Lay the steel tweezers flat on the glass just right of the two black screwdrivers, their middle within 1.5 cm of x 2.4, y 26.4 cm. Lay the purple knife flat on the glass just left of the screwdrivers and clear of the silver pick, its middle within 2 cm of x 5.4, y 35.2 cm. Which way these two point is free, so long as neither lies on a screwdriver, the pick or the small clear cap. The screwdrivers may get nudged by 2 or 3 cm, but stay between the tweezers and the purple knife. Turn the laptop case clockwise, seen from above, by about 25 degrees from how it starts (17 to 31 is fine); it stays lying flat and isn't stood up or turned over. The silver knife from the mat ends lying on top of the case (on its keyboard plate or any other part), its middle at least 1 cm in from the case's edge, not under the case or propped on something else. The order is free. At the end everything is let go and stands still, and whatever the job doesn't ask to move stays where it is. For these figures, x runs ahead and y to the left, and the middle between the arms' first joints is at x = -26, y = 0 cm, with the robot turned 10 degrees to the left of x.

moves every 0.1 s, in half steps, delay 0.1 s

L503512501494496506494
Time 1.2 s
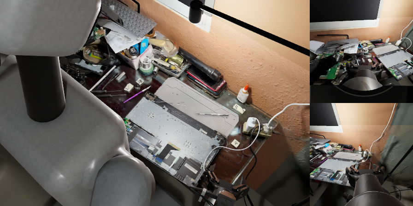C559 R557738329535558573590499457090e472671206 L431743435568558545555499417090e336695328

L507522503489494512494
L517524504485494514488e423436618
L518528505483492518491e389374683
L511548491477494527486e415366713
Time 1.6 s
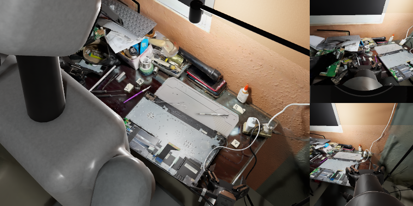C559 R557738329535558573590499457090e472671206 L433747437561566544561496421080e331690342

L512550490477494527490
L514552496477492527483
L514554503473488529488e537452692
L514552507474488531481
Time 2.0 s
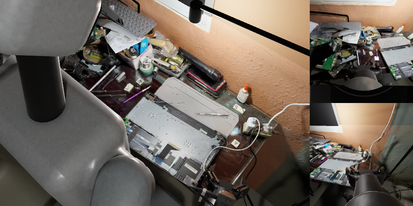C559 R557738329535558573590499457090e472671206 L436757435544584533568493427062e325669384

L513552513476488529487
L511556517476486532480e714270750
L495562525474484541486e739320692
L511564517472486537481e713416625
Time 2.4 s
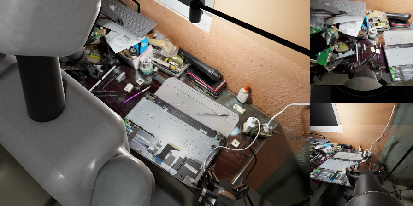C559 R557738329535558573590499457090e472671206 L439767435523596517577493436040e349644426

L519554519478490528488
L508538512486492519490
L509522513493494512495
L500512504496496505500
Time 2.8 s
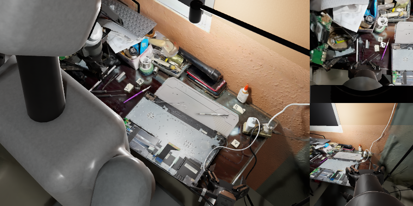C559 R557738329535558573590499457090e472671206 L441777437504600503582499443023e379635442

L500504507
hold
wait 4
L509506513
L516514528
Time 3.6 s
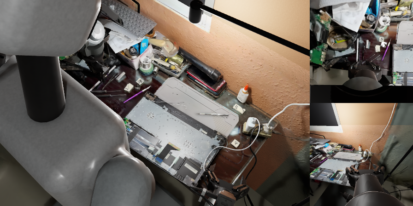C559 R557738329535558573590499457090e472671206 L441778438503600502583499444022e382636443

L523520540
L525526543
L520532532
L510536520
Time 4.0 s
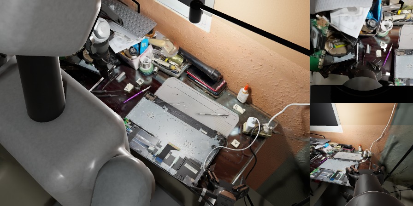C559 R557738329535558573590499457090e472671206 L445783445503600502583499444022e388638445

L503532508
L503526505
L504516502
L504510502
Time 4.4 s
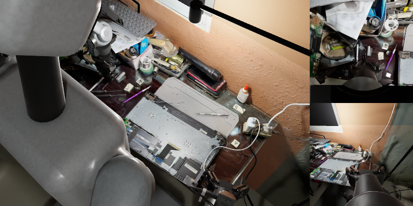C559 R557738329535558573590499457090e472671206 L446789446503600502583499444022e392641446

L506504501500500500478
L506502501500500500478
L503500501500500500489
hold
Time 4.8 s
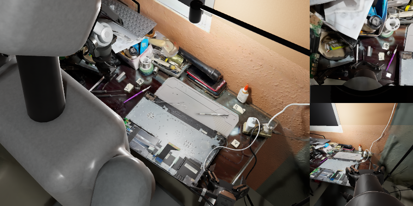C559 R557738329535558573590499457090e472671206 L446790446502600502583499444003e393642446

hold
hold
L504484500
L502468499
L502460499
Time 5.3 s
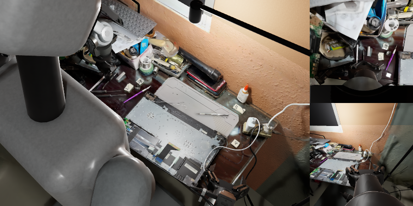C559 R557738329535558573590499457090e472671206 L446788447502600502583499444003e393641446

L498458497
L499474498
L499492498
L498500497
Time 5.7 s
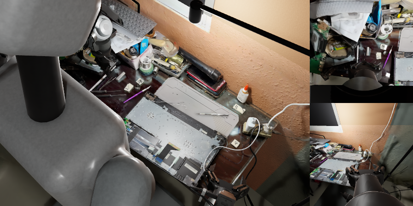C559 R557738329535558573590499457090e472671206 L447782447503600503583499444000e389637445

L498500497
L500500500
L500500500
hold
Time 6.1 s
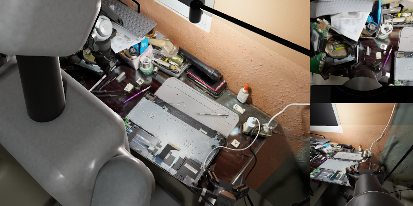C559 R557738329535558573590499457090e472671206 L447782446502600502583499444000e389638445

hold
L492504491500504500519
L484508482502508499519
L485522481500504500517
L493532485498502501506
L497532495
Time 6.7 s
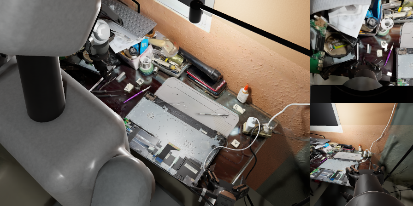C559 R557738329535558573590499457090e472671206 L444784444502600503581500441019e389639445

L500526500
L501518502
L501512502
L502506503501500497480
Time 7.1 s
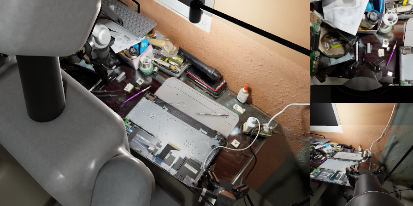C559 R557738329535558573590499457090e472671206 L444789443502600502580500441020e391641446

L504502502501500497479
L500500500500500500489e507494500
Le510494501
hold
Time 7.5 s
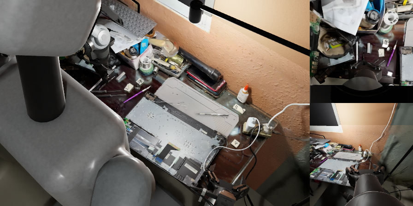C559 R557738329535558573590499457090e472671206 L444790443502600502580500440003e392641446

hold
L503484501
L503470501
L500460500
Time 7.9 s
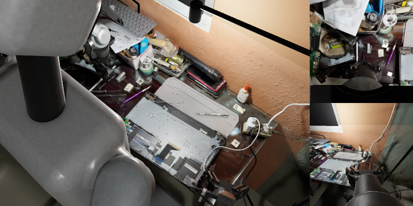C559 R557738329535558573590499457090e472671206 L444788444503600503580499440003e391640445

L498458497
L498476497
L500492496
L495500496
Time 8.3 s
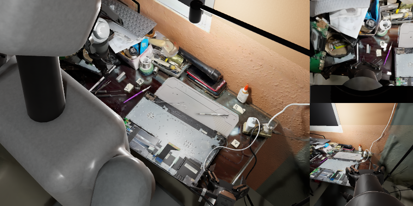C559 R557738329535558573590499457090e472671206 L444781444503600503580499440000e388636444

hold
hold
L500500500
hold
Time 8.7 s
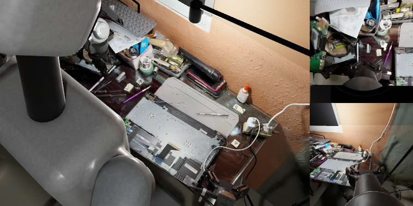C559 R557738329535558573590499457090e472671206 L444781444503600503580499440000e388636444

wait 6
L487502487500498500514
L476502473500496500513
L479502475500498500510
L489510483500498500509
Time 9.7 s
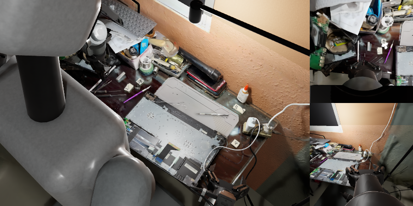C559 R557738329535558573590499457090e472671206 L441782441502600503581500442011e386636444

L491518489500498500507
L487522487498498501505
L492514491
L496512498
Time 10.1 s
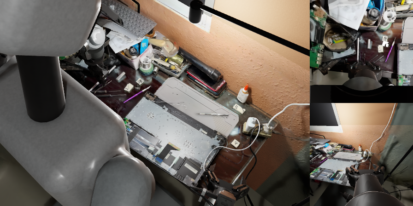C559 R557738329535558573590499457090e472671206 L440785439502600502582500443018e386638444

L500512500
L500514500
L503512501
L501510502
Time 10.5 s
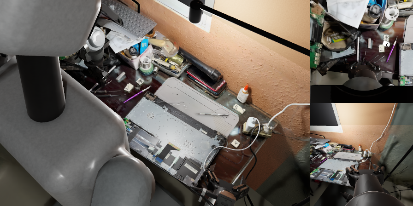C559 R557738329535558573590499457090e472671206 L439787439502600502582500443018e387639445

L501510502
L501510502
L502506499
hold
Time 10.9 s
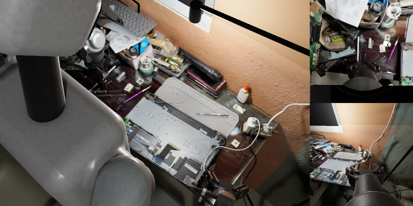C559 R557738329535558573590499457090e472671206 L439789439502600502582500443018e388640445

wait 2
L500500500502500499495
L500500500502500499495
L500500496499500498494
L500500500500500500494
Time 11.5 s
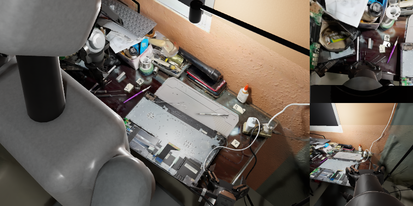C559 R557738329535558573590499457090e472671206 L440789439503600503582500443014e388641445

L498500501500500500495
L498500501500500500495
hold
hold
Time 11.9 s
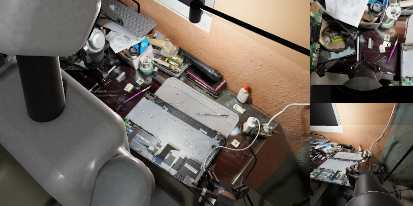C559 R557738329535558573590499457090e472671206 L439789439503600503582500443006e388641445

hold
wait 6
L500498500
L500496500
L502490499
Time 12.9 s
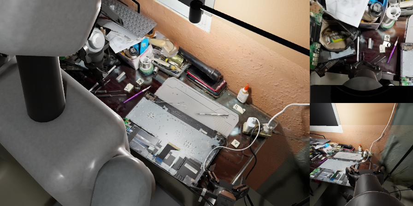C559 R557738329535558573590499457090e472671206 L439789439503600503582499443004e388640445

L501486497
L501492497
hold
hold
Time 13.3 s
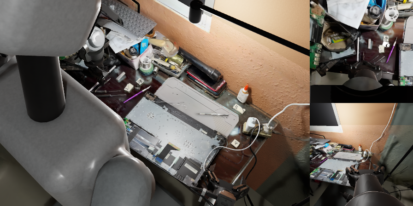C559 R557738329535558573590499457090e472671206 L440787439503600503582499443004e387639445

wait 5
L502494496500504500500
L504486495
L516476488502512496500
L525472477506520494500
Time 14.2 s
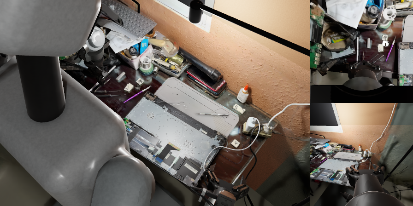C559 R557738329535558573590499457090e472671206 L440785438503600503580499440004e387639444

L534482464506528491500
L540492458508532490500
L540498455506532491500
L538502452506532491500
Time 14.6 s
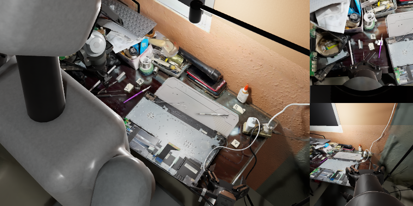C559 R557738329535558573590499457090e472671206 L447782432510599508567499425004e389637445

L538504459505530490500
L534504457505528492500
L529512467505524492500
L524520471503520493500e525524505
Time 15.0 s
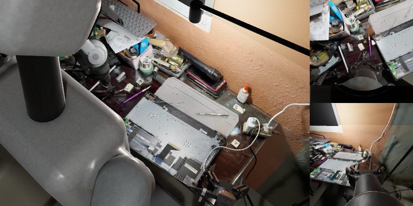C559 R557738329535558573590499457090e472671206 L454783424518598510549500413004e395638446

L511526484501510497500
L507528496
L505522504
L504514502
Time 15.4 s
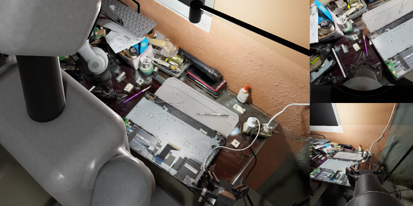C559 R557738329535558573590499457090e472671206 L456788421520598509543499410004e399642447

L505506504
L505502504
L504500502
L504500502
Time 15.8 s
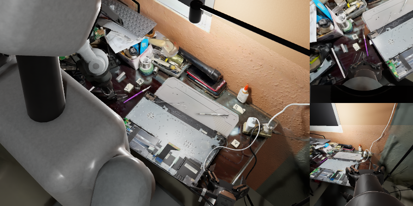C559 R557738329535558573590499457090e472671206 L456790421520597509543499410004e400643447

L504500502
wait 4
L502500499
L503500498
L503500498500500500515
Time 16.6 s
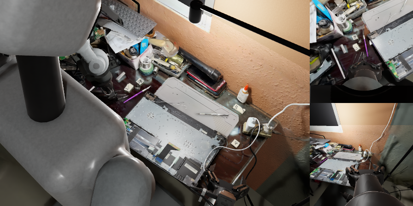C559 R557738329535558573590499457090e472671206 L457790421521597509543499410004e400643447

L500500500501500502515
L498500501501500502510
hold
hold
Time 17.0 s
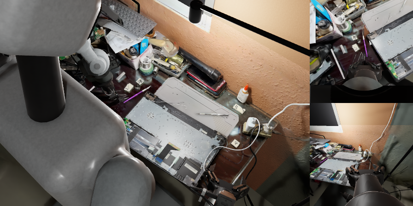C559 R557738329535558573590499457090e472671206 L457789421521597509543499410018e401643447

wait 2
L498484501
L498466501
L512450492496492505500
L517444486491484513500
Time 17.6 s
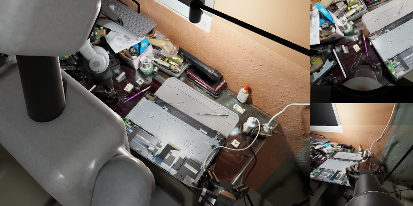C559 R557738329535558573590499457090e472671206 L456785421518598509545500411018e400641446

L535456487490480514500
L537474488489478516500
L528486496493484512500
L522492500497492507500
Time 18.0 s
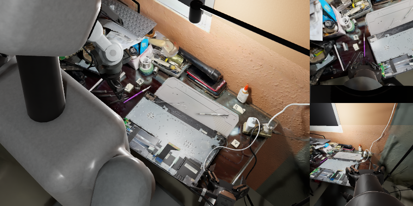C559 R557738329535558573590499457090e472671206 L461778418506600503558499418018e406637446

L509498499498496504500
L507498500
hold
hold
